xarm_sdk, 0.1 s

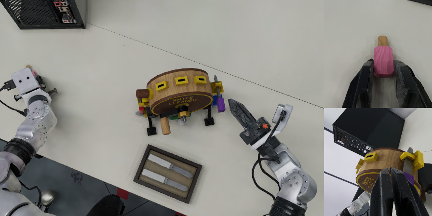R 399 -88 182, 52 85 2, 42 -24 -87, 0. L 325 433 11, 59 64 -50, 74 -67 1, 21. Camera 105 -38 942, 28 11 -95, 37 -93 0
right.set_servo_cartesian([398.6, -88.3, 182.0, -88.7, -29.0, -32.3])
right.set_gripper_position(0)
left.set_servo_cartesian([325.1, 432.9, 10.6, 179.3, -60.2, 48.4])
left.set_gripper_position(221)

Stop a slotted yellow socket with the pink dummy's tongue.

left.set_servo_cartesian([324.7, 417.7, 48.7, 189.4, -61.7, 34.8])
left.set_gripper_position(0)
